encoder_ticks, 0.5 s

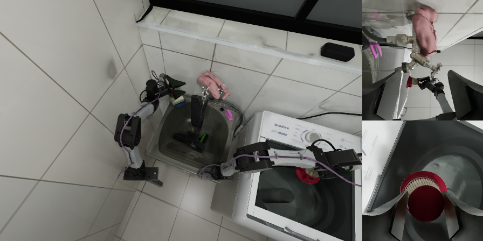R joints -89 96 86 -28 1 -2, 1 -702 221, -1 -79 -61, -100 -2 3, 55. L joints -13 108 72 35 47 -90, 453 -31 266, 49 -87 -1, 2 0 100, 73. Camera -128 -37 970, 46 2 -89, 1 -100 -2
1031,3143,3032,1732,2055,2028,55,1897,3282,2870,2452,2584,1021,73

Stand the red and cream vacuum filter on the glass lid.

1030,3144,3006,1759,2073,2034,30,1897,3282,2870,2452,2584,1021,72
